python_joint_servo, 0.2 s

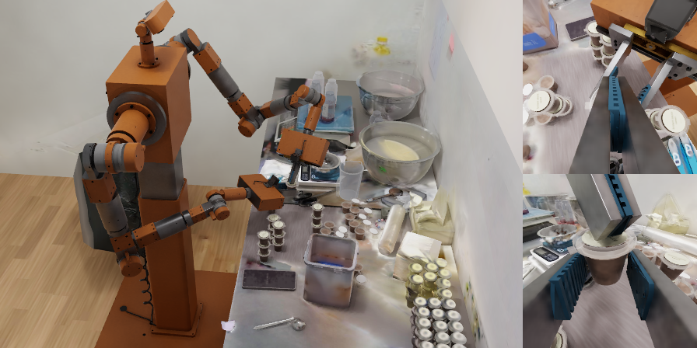R joints 94 -98 -119 -96 9 28 -14, 422 62 139, 80 56 -24, 57 -82 0, 34. L joints -124 -89 123 -97 -65 103 54, 429 66 177, -26 -64 -72, -92 38 0, 0. Camera 505 -1558 1309, -9 82 -56, 99 11 0
right.servo_j([1.641, -1.706, -2.070, -1.676, 0.159, 0.486, -0.249])
right.gripper.move(0.034)
left.servo_j([-2.163, -1.553, 2.153, -1.691, -1.126, 1.790, 0.944])
left.gripper.move(0.000)

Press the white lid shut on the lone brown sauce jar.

right.gripper.move(0.024)
left.servo_j([-2.164, -1.552, 2.152, -1.692, -1.125, 1.790, 0.940])
